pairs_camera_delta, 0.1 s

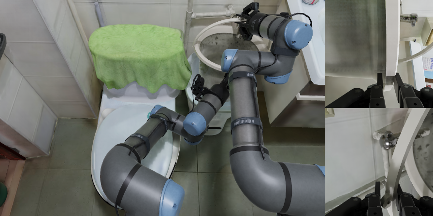R 297 -346 979, -30 -45 84, -5 89 46, 21. L 289 -138 1009, 60 -66 46, 1 -57 -82, 18. Camera 1523, 0 -47 -88

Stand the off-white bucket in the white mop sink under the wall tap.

R: position x=+0 y=-6 z=+0 rotation rx=+0.5 ry=+0.0 rz=+0.0 grip=-20 | L: position x=-1 y=+5 z=+19 rotation rx=+2.9 ry=+0.0 rz=-0.2 grip=-18
